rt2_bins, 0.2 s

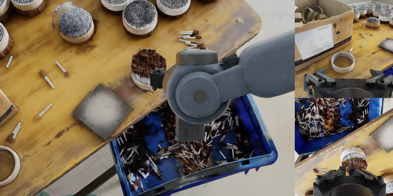R 453 -70 79, 48 -3 -87, 23 97 9, 8. L 304 335 80, 79 -21 -57, -25 -97 0, 103. Camera 143 78 904, 31 -11 -95, -33 -95 0

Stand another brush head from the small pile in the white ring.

0 136 108 130 154 134 118 235 128 128 128 128 128 128 0
